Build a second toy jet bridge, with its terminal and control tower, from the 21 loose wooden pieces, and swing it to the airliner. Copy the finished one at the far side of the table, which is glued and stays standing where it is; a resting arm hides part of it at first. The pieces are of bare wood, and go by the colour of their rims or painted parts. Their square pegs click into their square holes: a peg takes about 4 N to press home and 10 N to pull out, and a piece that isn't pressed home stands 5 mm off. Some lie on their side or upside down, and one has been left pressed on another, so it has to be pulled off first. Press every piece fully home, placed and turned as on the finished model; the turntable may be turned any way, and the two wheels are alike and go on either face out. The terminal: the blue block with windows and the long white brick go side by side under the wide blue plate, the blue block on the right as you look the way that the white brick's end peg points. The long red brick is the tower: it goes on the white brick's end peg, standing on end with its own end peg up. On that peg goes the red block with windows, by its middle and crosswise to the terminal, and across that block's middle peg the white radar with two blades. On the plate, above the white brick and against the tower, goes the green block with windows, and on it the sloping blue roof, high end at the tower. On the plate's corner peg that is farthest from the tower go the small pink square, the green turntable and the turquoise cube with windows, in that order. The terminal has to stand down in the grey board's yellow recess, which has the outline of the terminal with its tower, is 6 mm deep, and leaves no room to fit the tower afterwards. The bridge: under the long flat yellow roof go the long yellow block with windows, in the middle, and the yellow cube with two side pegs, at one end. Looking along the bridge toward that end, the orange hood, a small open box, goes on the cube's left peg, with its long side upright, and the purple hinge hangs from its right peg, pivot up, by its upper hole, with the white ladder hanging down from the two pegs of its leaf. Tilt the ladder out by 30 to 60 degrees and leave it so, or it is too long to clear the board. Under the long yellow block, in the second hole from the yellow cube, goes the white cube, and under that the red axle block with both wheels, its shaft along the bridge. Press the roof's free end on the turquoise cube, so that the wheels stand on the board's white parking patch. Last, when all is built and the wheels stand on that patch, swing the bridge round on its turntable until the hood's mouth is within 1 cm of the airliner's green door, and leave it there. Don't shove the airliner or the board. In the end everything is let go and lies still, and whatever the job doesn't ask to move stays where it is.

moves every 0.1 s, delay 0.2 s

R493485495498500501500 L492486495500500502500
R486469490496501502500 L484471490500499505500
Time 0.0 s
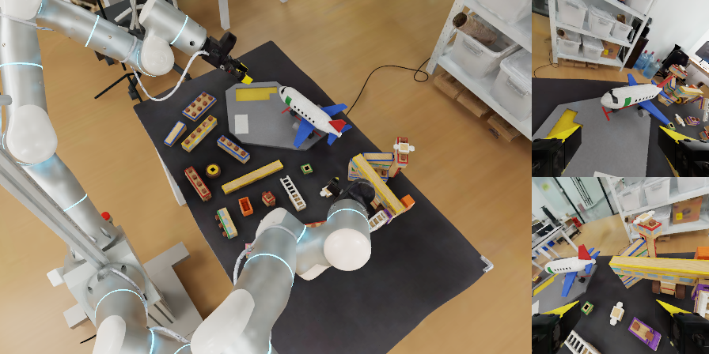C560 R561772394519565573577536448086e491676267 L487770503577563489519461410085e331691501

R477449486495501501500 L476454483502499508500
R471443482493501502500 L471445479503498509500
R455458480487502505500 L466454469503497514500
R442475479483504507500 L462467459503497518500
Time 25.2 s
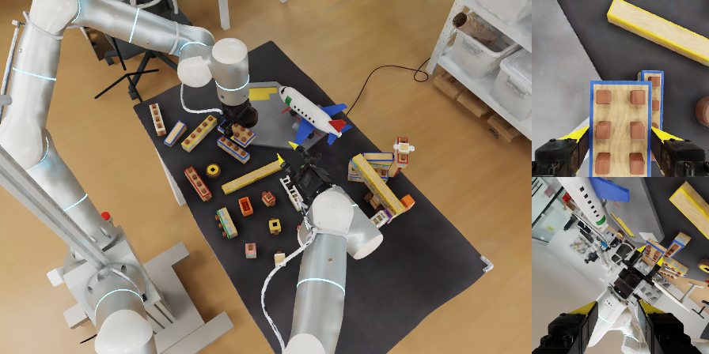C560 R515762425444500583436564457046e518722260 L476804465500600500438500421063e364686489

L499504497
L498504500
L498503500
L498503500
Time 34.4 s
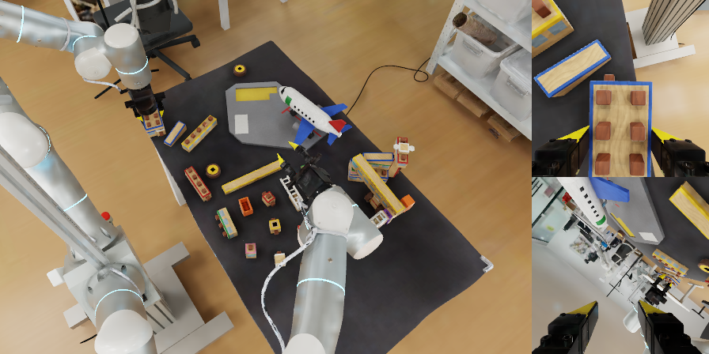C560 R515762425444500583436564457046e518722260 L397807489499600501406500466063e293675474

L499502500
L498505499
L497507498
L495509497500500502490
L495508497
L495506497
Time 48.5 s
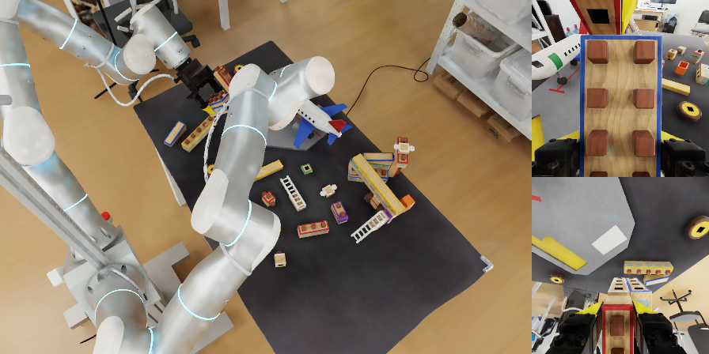C560 R480767478442570540444500417031e486693334 L461790487559571460445499417063e321684494

R499503500
R498502499
R498502499
R499502498
R499503498
R499503499
R498503500
R498503500
R498503500
R498503500
R499503500
R499503500
R498503500
R498503499
R498503499
R498503500
R498503499
R498503499
R498503499
R498503499
R500502499
R502501498
R502501498
R502500499
L499502501
R501501500 L499502501
hold
R500501501
R500500502
R500499502
R499499501
R499498500
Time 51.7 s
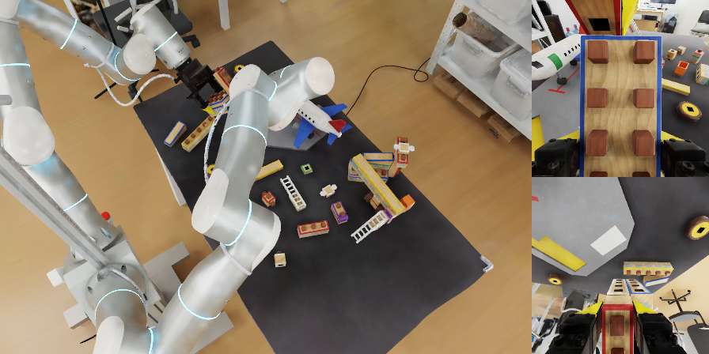C560 R480768478441570540444500417031e486693334 L461790487559571460444500417063e321684494

R499499499
R499499498
R500499498
R501500499
R500500501
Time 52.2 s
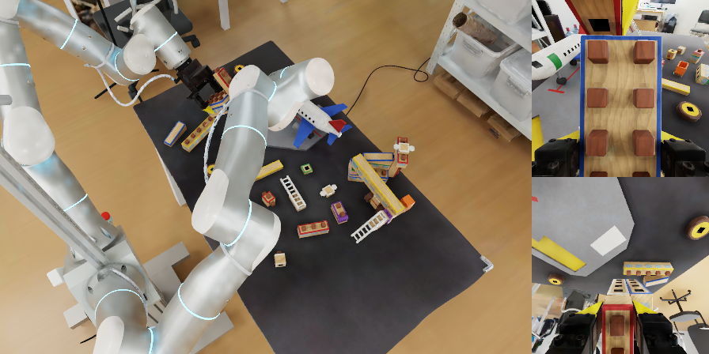C560 R480768478441570540444500417031e486693334 L461790486559571460444499417063e321684494

R499500502
hold
hold
hold
hold
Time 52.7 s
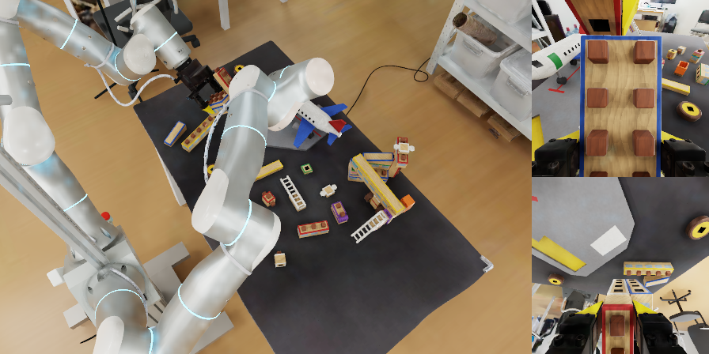C560 R480769478441570540444500417031e486693334 L461790487559571460444499417063e321684494

R499501501 L501499500
R497504501501500501490 L501498499
R496506502501497501490 L501498499
R495507501501494501490 L501498498
R496506501499500503490 L501498498
R496505500498507505490 L502498498
R496504499502504500490 L502497498
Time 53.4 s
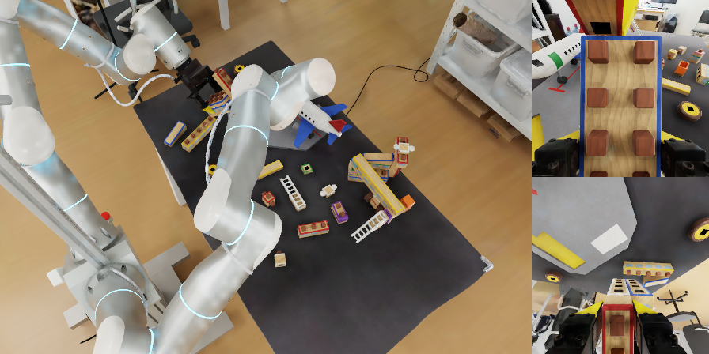C560 R480770479439569539446500416032e487695335 L461791487559571461445499417063e321684494

R497503497505498494490 L502498496
R496503497499498497490 L502498496
R495503498492501502490 L502498496
R497503500497498503490 L501498499
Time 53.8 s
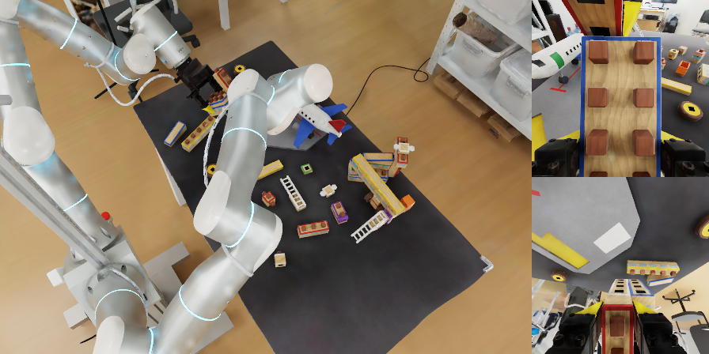C560 R479770479442569543443503418032e487694334 L461790487559571460445499417063e321684494

R497503502504494502490
R496504501502499502490
R496503500498504500490
R497501499498502498490 L500500499
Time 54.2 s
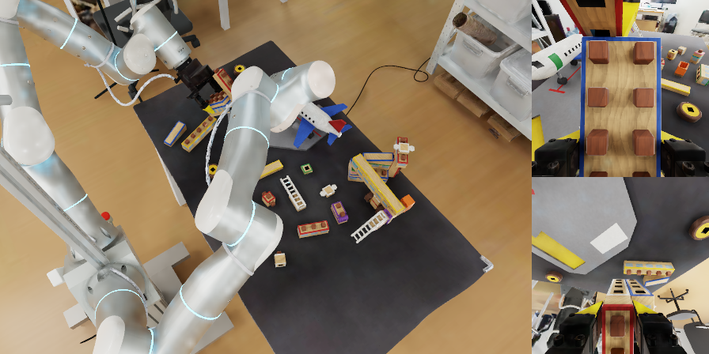C560 R480770479439568540445501416032e487695335 L461790487559571460445499417063e321684494

R499499499499499497490 L499502499
R500497500 L498503500
R501497501 L498503501
R501498501 L497504501
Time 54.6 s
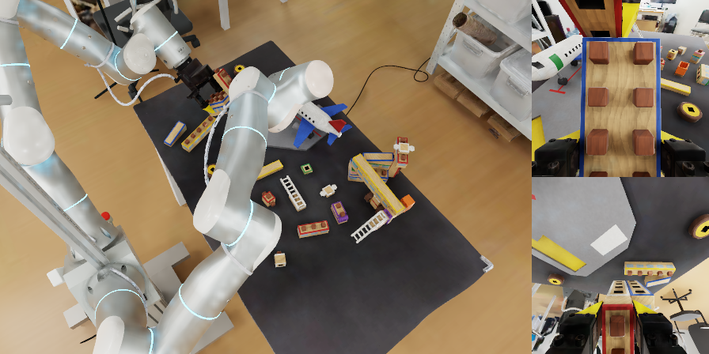C560 R480770479441570541443500418032e487694334 L461790487559570460444500417063e321684494

R501498501 L497504501
R501498501 L497504501
R501498501 L497504501
R501498501 L497504501
R501498501 L497504501
R501498501 L497504501
R501497501 L498503501
R502497501 L498502501
R502498500 L498502501
R502498500 L498502501
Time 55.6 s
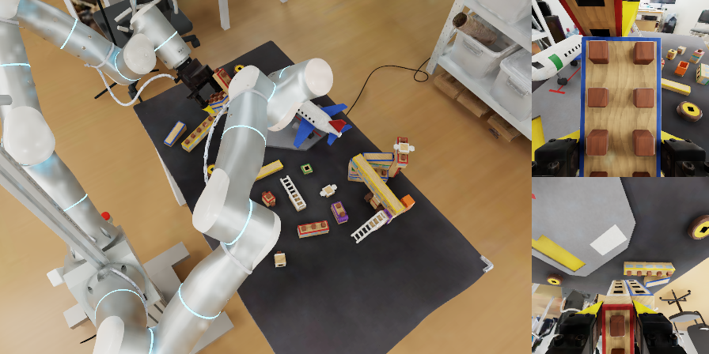C560 R479770479441570540444500417032e486694335 L461790487559570460444500417063e321684494

R502498500 L499502501
R502498500 L499502501
R502498500 L499502501
R502498500 L499502501
R502498500 L499502501
R502498500 L499502501
R502498500 L499502501
R501500500500500499516 L499501500
R499502500500500499516 L500500499
R506493495500500500513
R511487488 L502498500
R518481486 L502497500
R521479487 L502497500
